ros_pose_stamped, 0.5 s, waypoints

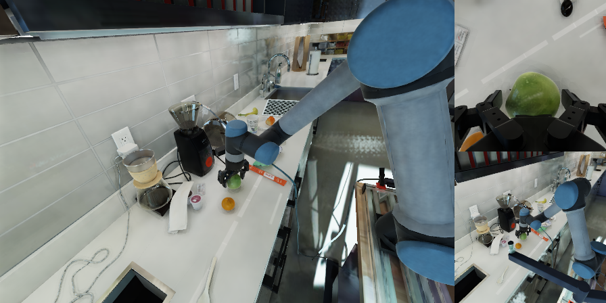R 595 -3 35, 15 -8 -98, -50 -87 0, 85. Camera 288 525 591, 44 -72 -54, -88 -47 -8
pose: {position: {x: 0.5949, y: -0.0032, z: 0.0352}, orientation: {x: 0.962, y: -0.259, z: 0.085, w: 0.020}}
gripper: {position: 0.0847}

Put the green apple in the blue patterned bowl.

pose: {position: {x: 0.5941, y: -0.0035, z: 0.0339}, orientation: {x: 0.962, y: -0.259, z: 0.081, w: 0.024}}
gripper: {position: 0.0446}
